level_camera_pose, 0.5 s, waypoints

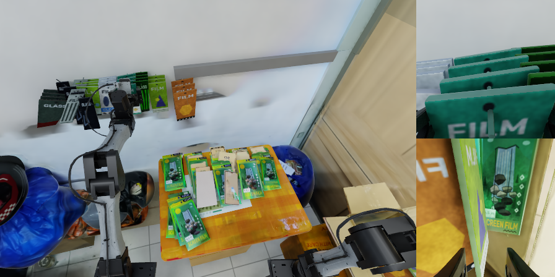R 725 824 142, 74 66 8, 66 -75 9, 34. L -365 594 774, -23 2 97, 97 7 23, 89. Camera 869, 2 77 63, 100 -2 0
R681706286574566508566425509034 L409648444477502597597507523089

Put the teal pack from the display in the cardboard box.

R673693285573567507567426509046 L412647430480503598598507520083
